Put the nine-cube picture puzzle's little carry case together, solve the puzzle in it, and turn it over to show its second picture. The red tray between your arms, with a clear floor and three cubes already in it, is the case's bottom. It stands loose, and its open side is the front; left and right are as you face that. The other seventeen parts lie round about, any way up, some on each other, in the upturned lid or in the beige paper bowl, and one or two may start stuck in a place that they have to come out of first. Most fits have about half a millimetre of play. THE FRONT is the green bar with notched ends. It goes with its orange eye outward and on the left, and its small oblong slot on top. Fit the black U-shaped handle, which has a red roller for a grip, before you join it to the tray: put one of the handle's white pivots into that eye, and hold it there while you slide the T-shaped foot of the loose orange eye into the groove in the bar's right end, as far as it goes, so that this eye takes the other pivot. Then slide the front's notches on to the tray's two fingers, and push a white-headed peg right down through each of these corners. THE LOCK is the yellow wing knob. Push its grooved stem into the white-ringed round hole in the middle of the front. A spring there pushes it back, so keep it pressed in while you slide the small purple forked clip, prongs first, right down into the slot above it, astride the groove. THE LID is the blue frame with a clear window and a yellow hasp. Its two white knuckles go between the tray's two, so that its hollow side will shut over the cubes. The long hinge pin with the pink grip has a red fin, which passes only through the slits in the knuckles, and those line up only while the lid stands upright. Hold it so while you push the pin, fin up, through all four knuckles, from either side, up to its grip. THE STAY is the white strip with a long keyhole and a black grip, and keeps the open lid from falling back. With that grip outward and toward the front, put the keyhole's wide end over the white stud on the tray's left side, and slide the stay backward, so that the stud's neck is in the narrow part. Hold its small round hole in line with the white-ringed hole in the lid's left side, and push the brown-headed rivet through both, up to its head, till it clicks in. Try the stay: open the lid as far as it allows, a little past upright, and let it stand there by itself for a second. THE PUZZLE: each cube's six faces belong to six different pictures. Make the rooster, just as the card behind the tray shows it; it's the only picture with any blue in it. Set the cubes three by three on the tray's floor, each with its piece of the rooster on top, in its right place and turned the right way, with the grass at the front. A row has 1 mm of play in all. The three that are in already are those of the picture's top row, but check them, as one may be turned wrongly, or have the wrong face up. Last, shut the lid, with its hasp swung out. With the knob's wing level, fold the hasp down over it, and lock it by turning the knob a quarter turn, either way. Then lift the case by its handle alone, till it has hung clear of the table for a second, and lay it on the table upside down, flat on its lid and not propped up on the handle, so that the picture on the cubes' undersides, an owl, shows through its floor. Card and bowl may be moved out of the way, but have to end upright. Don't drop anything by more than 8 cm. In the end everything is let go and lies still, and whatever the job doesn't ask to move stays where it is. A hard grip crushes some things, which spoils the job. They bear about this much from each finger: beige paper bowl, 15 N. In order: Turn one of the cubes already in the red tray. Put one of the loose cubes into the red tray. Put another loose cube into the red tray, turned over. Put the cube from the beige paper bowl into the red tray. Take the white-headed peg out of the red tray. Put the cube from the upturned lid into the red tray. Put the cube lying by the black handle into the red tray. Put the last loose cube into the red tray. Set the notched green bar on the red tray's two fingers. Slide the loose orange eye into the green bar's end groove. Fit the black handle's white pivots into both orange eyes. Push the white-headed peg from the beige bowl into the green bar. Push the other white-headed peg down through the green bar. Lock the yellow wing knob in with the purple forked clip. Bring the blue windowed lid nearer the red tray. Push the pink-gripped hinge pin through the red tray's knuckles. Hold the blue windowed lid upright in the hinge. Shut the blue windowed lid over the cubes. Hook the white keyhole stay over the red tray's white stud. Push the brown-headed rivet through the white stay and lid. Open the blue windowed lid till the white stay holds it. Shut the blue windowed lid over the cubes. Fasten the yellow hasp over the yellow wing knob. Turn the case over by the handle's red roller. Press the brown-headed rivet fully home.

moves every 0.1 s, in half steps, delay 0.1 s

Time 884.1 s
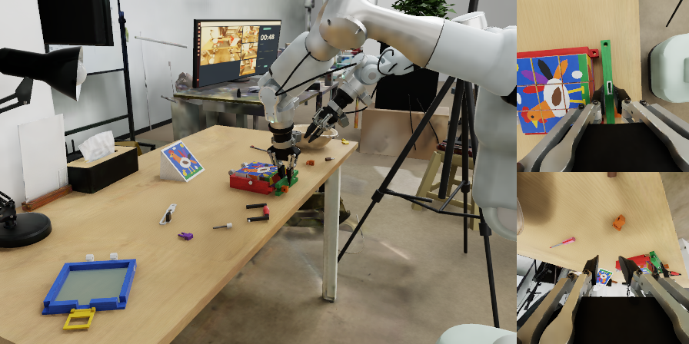C520 R542601611435576493525512404039e677515625 L519619556510597521589500455014e541501464

R530532488492534502500
R529532491493536503500
R517518490495520503500
R517518490495516503500
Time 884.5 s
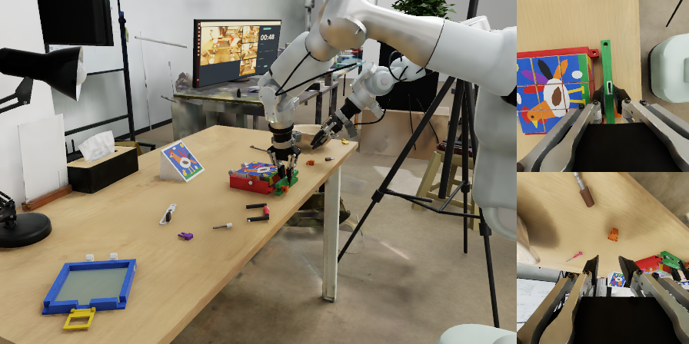C520 R547607610434575504503508400039e680518625 L519619556510597521589500455014e541501464

R515516500495524504500
R521524493495522503500
R513514494496512502500
R512512497498510501500
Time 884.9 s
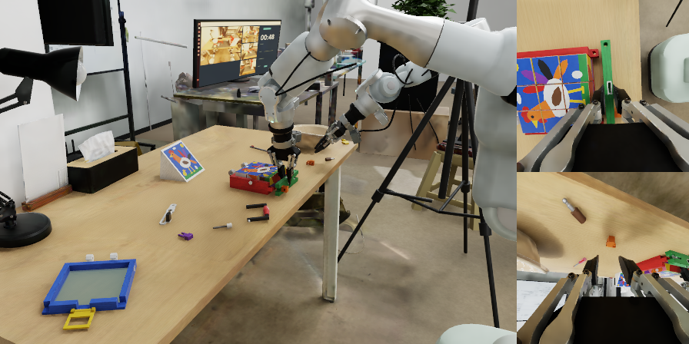C520 R550610609433573511489505401039e680520625 L519619556510597521589500455014e541501464

R511512499496514502500
R513516494496514502500
R513514494496512502500
R513516494496512502500
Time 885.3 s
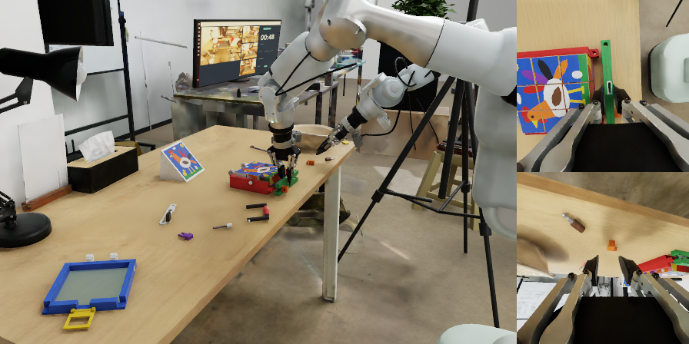C520 R551611609432572516479503402039e680521625 L519619556510597521589500455014e541501464

R510512498498510501500
R506510495
R503504497
Re506508499
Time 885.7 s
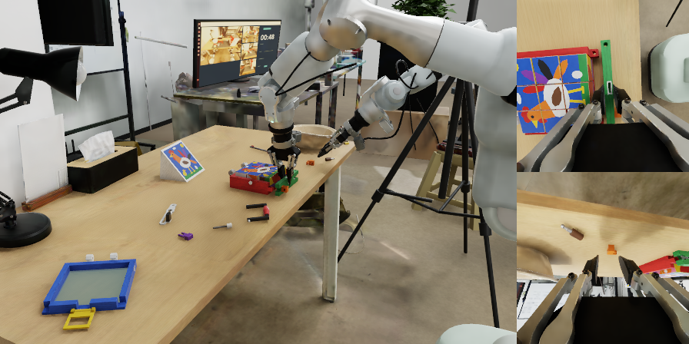C520 R553613609433571519475502403039e679521625 L519619556510597521589500455014e541501464

hold
hold
hold
hold
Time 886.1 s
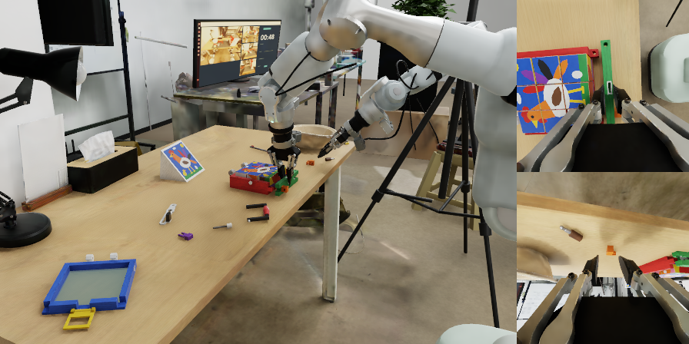C520 R553613609433572519475502403039e679522625 L519619556510597521589500455014e541501464

hold
hold
hold
R478520499500512500500
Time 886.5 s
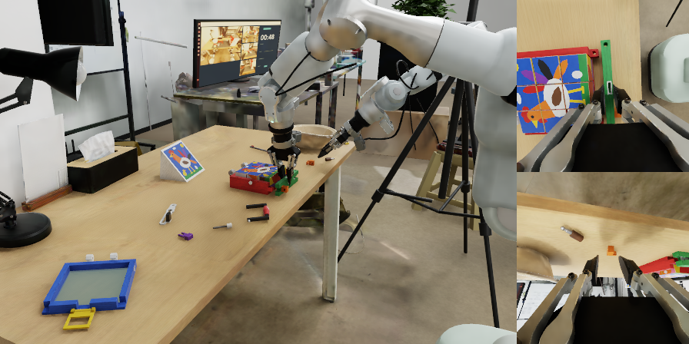C520 R553613609433572519475502403039e676522625 L519619556510597521589500455014e541501464

R457542498500526500500
R466534487500516500500
R479524497
R480522509
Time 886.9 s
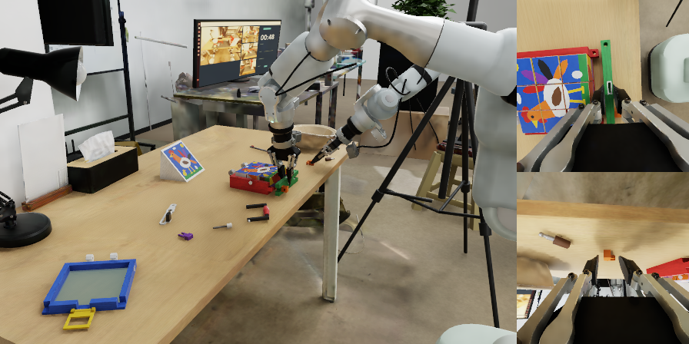C520 R547619609435571527464502407039e666524626 L519619556510597521589500455014e541501464

R484514503500502500467
R494506501500502500467
R497500497500500500477
R497502499500500500494
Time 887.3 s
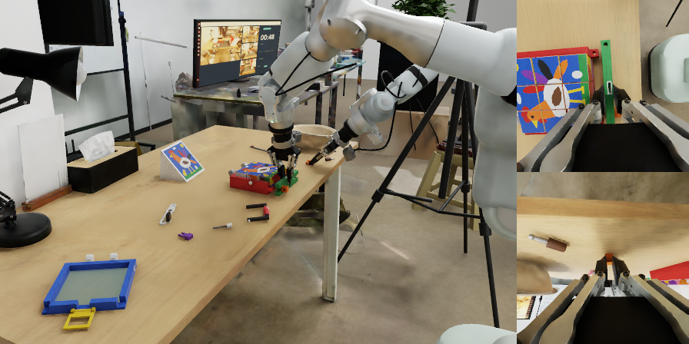C520 R545621610436571527463502407013e663524626 L519619556510597521589500455014e541501464

R497500499500500500494
R499500498500500500494
R498476496
R497450493
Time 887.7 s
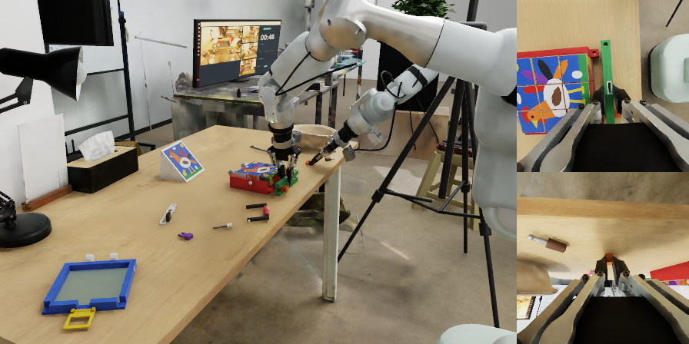C520 R546620609436572527463502407013e662524626 L519619556510597521589500455014e541501464

R485458467499502503490
R480484441
R478502420500502500490e438524493
R489502452e463520497
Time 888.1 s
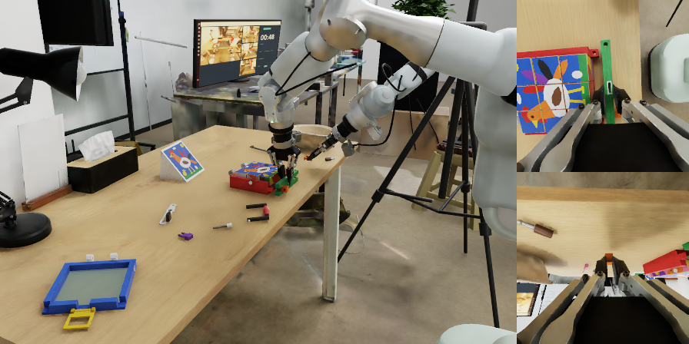C520 R542615601436571530460503408013e657524625 L519619556510597521589500455014e541501464

R489506448
R485508443500504500490
R478510424497504499490
R487506447
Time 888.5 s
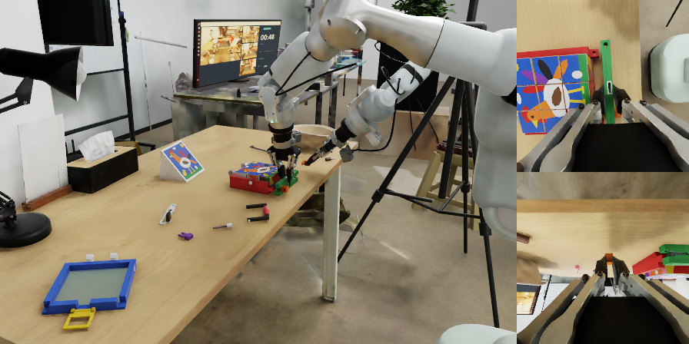C520 R539616589437572531458502409013e647527623 L519619556510597521589500455014e541501464

R489504461
R490506465500502500490
R489506461e463522486
R491504471500502500490e473520488
